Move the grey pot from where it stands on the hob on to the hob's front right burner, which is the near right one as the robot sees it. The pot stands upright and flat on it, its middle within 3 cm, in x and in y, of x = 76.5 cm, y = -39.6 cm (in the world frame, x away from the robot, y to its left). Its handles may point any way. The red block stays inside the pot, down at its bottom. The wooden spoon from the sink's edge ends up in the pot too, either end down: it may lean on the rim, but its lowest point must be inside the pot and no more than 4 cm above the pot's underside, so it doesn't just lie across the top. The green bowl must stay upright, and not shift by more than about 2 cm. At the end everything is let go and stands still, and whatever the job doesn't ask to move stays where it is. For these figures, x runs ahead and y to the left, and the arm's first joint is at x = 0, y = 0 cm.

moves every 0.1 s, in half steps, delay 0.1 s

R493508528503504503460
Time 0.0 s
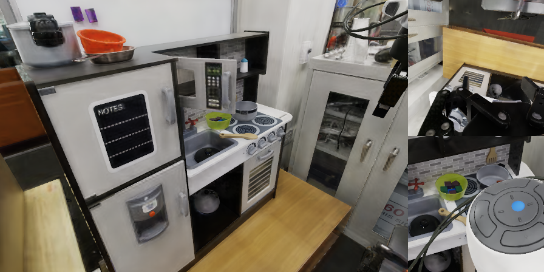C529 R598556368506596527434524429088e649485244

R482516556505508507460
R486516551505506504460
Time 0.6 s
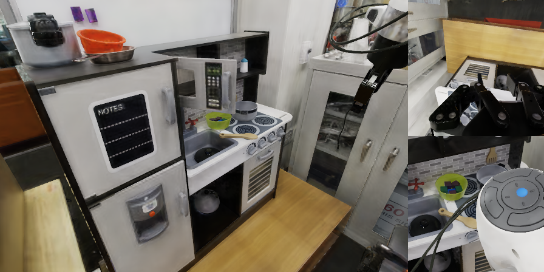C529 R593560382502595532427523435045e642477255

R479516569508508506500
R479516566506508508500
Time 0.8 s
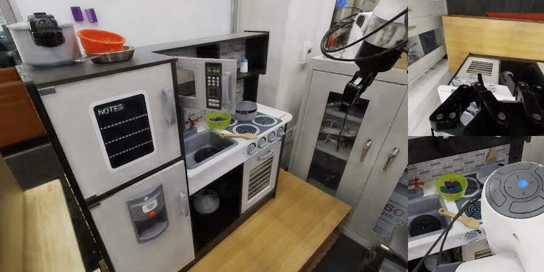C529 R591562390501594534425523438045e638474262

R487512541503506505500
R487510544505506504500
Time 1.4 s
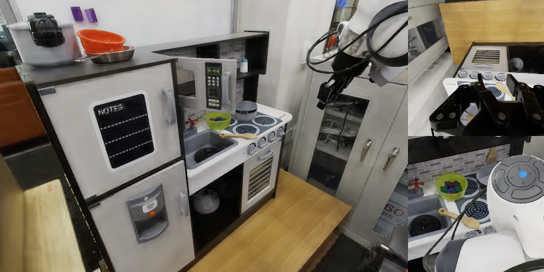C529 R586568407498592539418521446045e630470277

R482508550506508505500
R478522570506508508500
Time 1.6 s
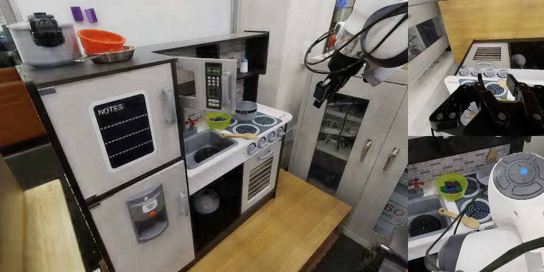C529 R585568410497591541417520449045e627470281

R484518547503506505500
R487508541505506504500
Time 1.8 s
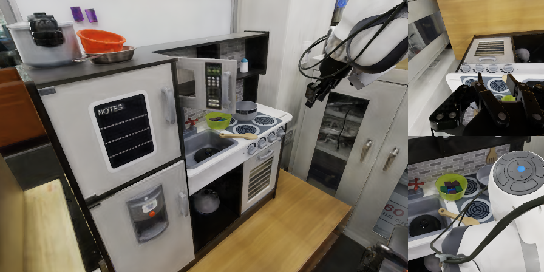C529 R583571417496590543415519452045e624470287

R482508550505508507500
R478520570508508506500
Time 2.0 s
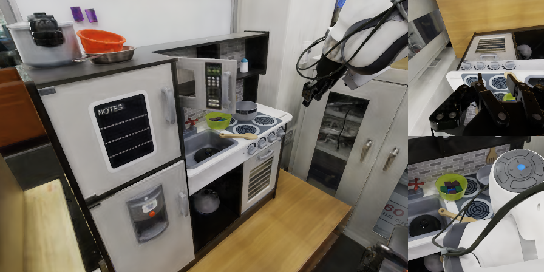C529 R582571421495590544413518454045e621470291

R484518547505504504500
R485508540505506507500
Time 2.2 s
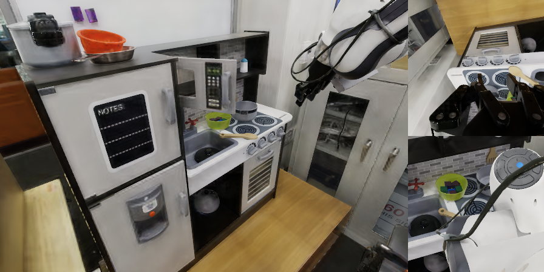C529 R580574428495588546412518457045e618471297

R485506550506508508500
R478520570508508506500
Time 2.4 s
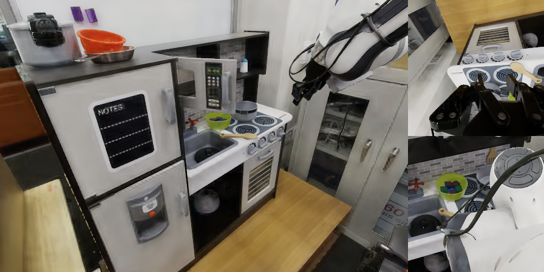C529 R579574432494587548410516459045e616472300

R483520546505506504500
R484510541503506505500
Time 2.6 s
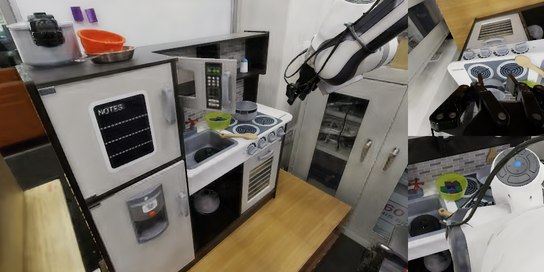C529 R577577438494586550409515462045e612474306

R485508550505508507500
R478520573506508508500
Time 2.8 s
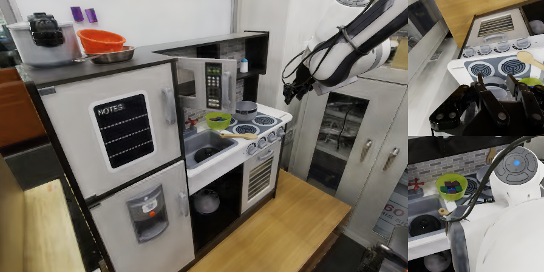C529 R576577442493585552407514465045e610475309

R484518547505506504500
R485510542505506504500
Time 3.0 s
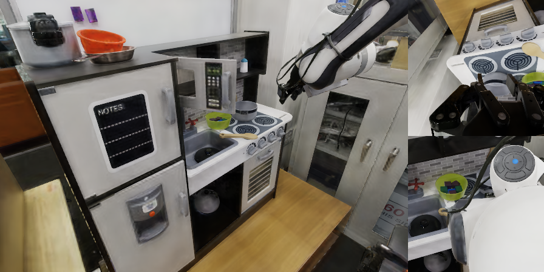C529 R573580449493584554406512468045e607478315

R483506548505508507500
R478520570506508508500
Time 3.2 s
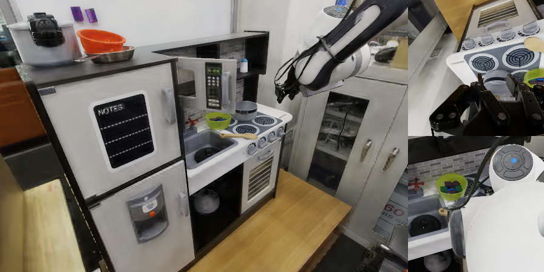C529 R572580453492583555405511470045e605480318

R484518547505504504500
R487510544506506505500
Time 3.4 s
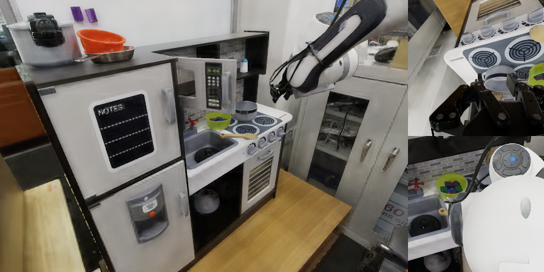C529 R570583459492582557404510473045e602483323

R483508551506508508500
R478520570506508508500
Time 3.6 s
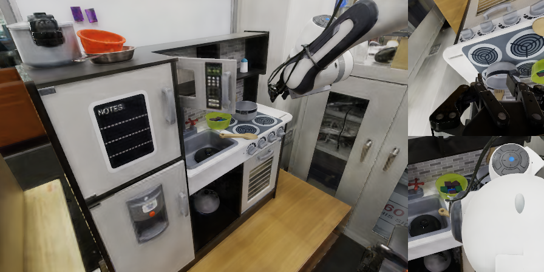C529 R569583463492580559403508476045e601486326

R484518547503506505500
R485508542505506504500
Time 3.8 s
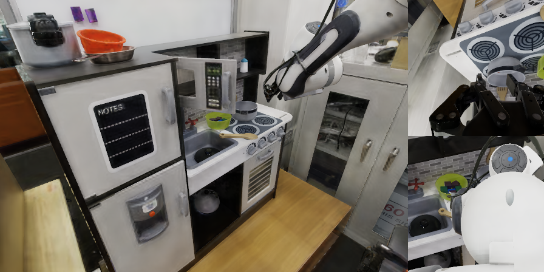C529 R568586469491579560403506478045e599489330

R485506542505506507500
R482516553506506505500
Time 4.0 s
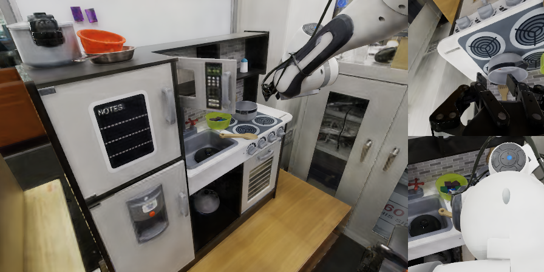C529 R566586474491578562402504481045e597492333

R486516545505506504500
R492504525
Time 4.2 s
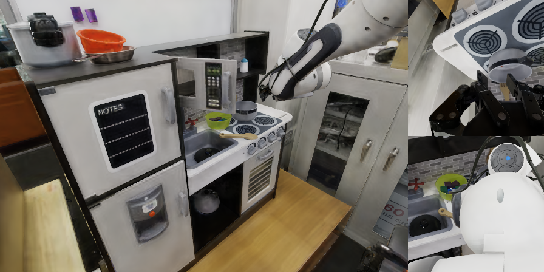C529 R564589479491577564401503483045e596496337

R493500518502502501500
R493504518502502504500
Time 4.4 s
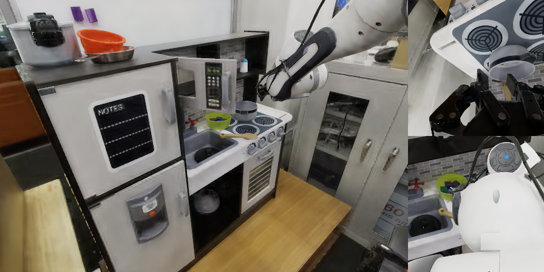C529 R564589481492576564401503484045e595498339

R492506522503504503500
R493506520
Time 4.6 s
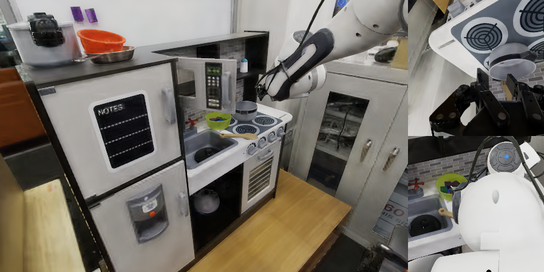C529 R563589482491576565401502485045e594499339

R494502516502502501500
R496502515
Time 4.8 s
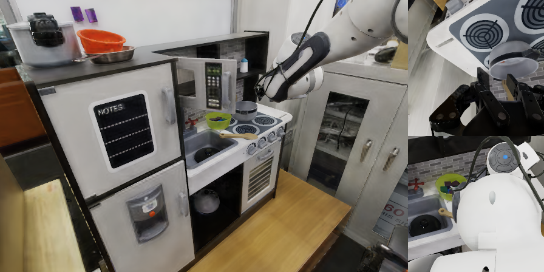C529 R563590485492575566401501486045e593501341

R496504515500502503500
R493506515
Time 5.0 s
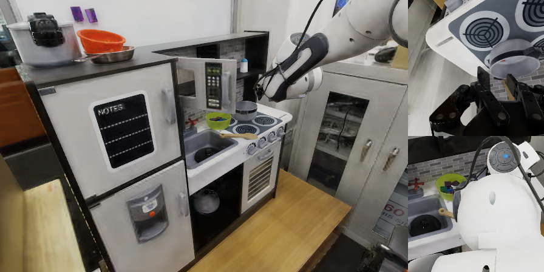C529 R563590486492575566401501487045e593502341

R494504508
R497500503
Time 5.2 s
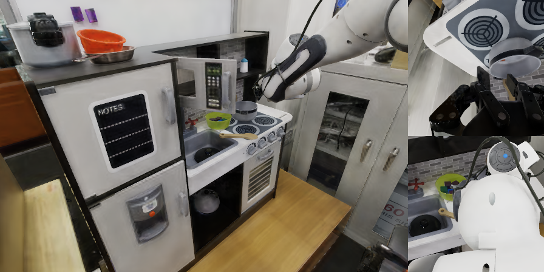C529 R562591487492575566401500487045e593504342

hold
hold
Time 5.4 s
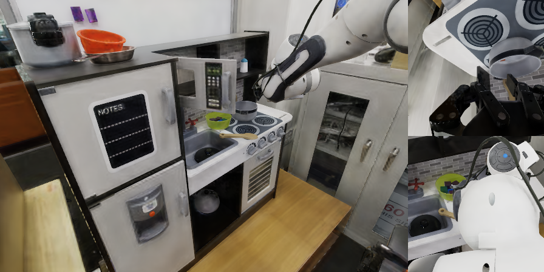C529 R562591487492575566401500487045e593504343

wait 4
R495522522
R492542543
R494542545
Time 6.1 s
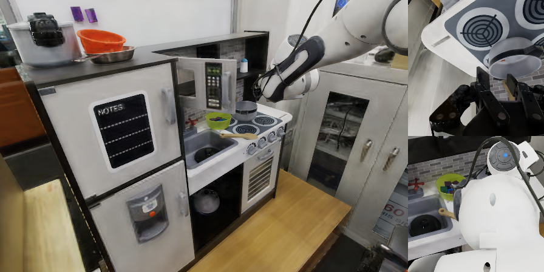C529 R561592488491575565401500487045e593505343

R492536540
R489528535
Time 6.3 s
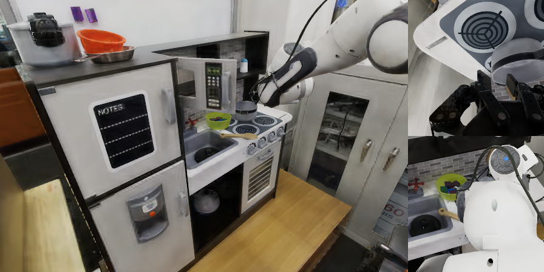C529 R561598494492575566401500487045e592513348

R490534536
R497528529
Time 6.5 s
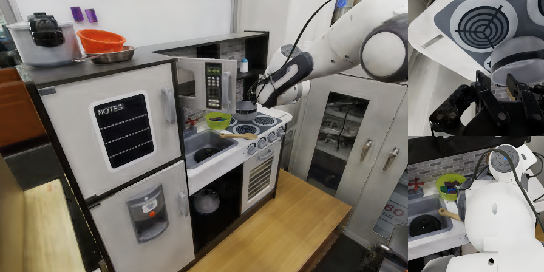C529 R560601497492575565401500487045e592518351

R496516523
R495512519
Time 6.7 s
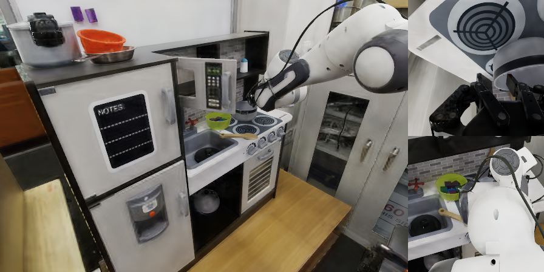C529 R560604500492575566401500488045e592522353

R495516519
R497516516
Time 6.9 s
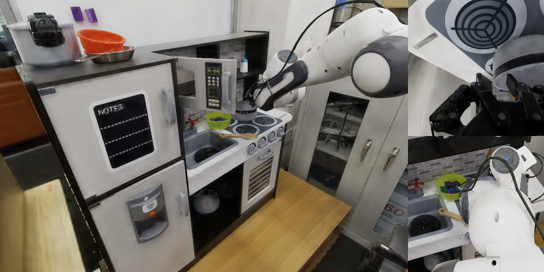C529 R559605502492575566401500487045e592525354

R495510512
R497508510
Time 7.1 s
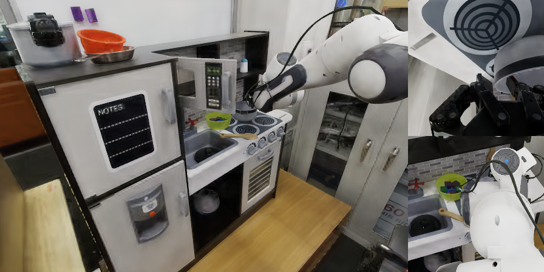C529 R559607503492575566401500487045e592528355

R497512510
R498512512
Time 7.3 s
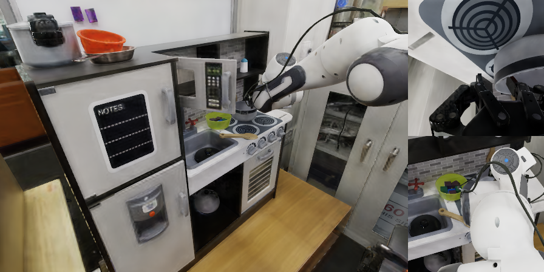C529 R559608504492575566401500487045e593529355

R497508510
R496502505
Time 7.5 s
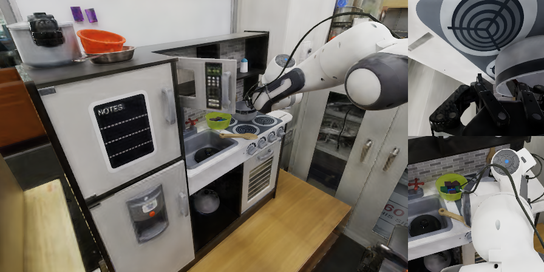C529 R559609505492575566401500487045e593531356

hold
hold
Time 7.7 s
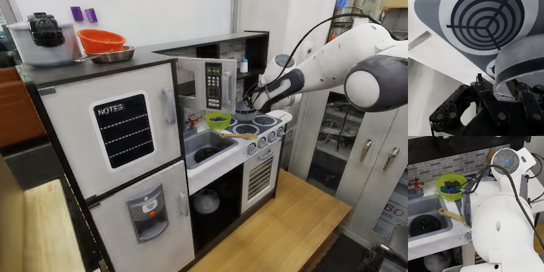C529 R559609505491575566401500487045e593532356

hold
hold
R500502500501500498460
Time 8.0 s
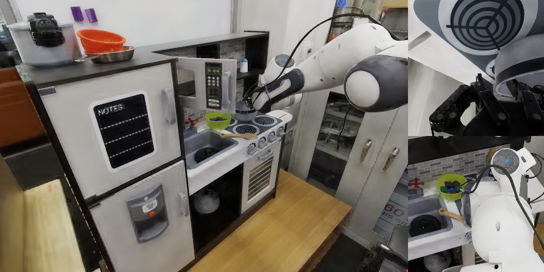C529 R559609505491575566401500487045e593532356

R500502500501500498460
R500500500503500500460
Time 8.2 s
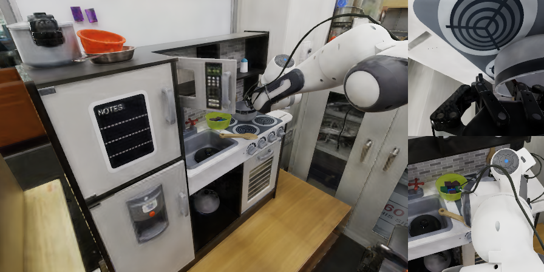C529 R558609505492575566401500487037e593532356

R500500500502500501468
R501500498500500500478
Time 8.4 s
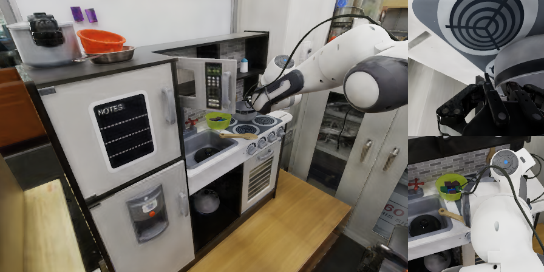C529 R558609505491574566401500487017e592532356

R500498500500500500488
R500498500500500500492
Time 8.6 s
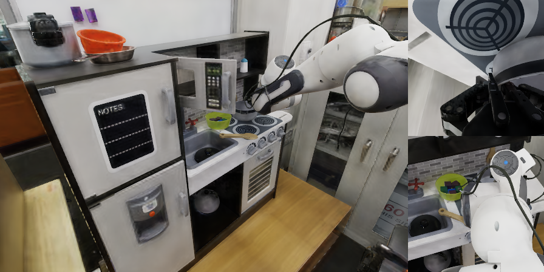C529 R558609505492574566401500487008e592532356

R500498500500500500492
R500498500500500500492
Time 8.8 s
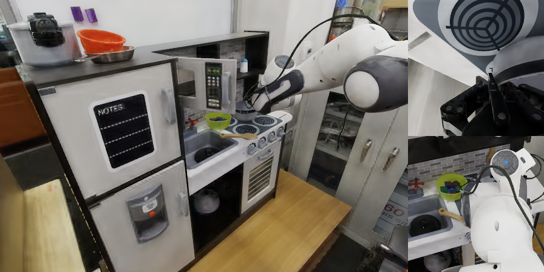C529 R559609505492574566401500487008e592532356

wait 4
R500476500
R500452500
R501460498
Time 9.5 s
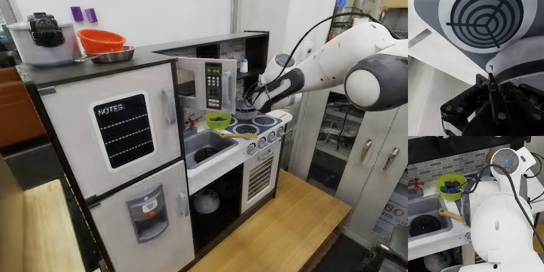C529 R559606506491574567401500487008e593530356

R500490497
R500512500
